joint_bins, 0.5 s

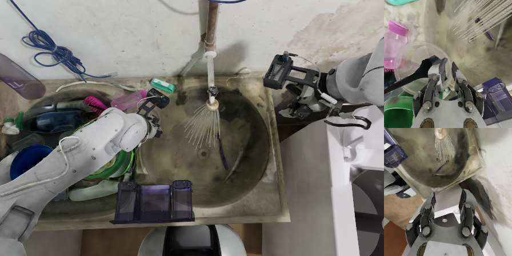R joints 54 -37 -37 -94 22 -26 71, 460 -248 332, 19 26 -94, 86 -50 4, 60. L joints 22 -52 -17 -94 23 16 -65, 483 117 89, 31 -21 -93, -58 -82 0, 8. Camera 239 -2 854, 30 -1 -96, -3 -100 0

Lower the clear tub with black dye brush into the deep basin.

142 137 113 125 135 133 128 127 128 128 128 128 128 128 128 0
